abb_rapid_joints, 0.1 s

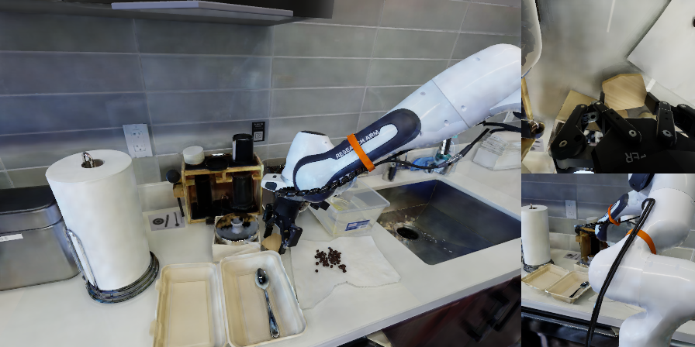R joints -22 48 33 -99 -14 145 -75, 673 126 23, 4 26 -96, -100 7 -2, 71. Camera 246 501 550, 71 -53 -46, -58 -81 3
MoveAbsJ [-22.3,47.6,32.5,-98.7,-13.8,144.7,-75.0], vmax, fine, tool0;
g_MoveTo 71.2;

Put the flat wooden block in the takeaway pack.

MoveAbsJ [-25.6,40.4,36.6,-101.2,-10.1,138.8,-75.6], vmax, fine, tool0;
g_MoveTo 30.9;
